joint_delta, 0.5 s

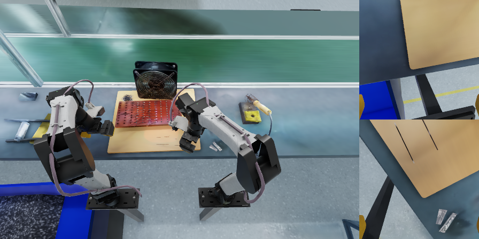R joints 32 82 64 -68 3 -31, 221 -103 116, 9 0 -100, 89 -45 8, 94. L joints 22 88 71 -78 11 26, 234 293 126, -2 -21 -98, -6 -98 21, 94. Camera -160 -25 872, 53 -3 -85, -2 -100 2

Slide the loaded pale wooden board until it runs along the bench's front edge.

R424519443548429691500
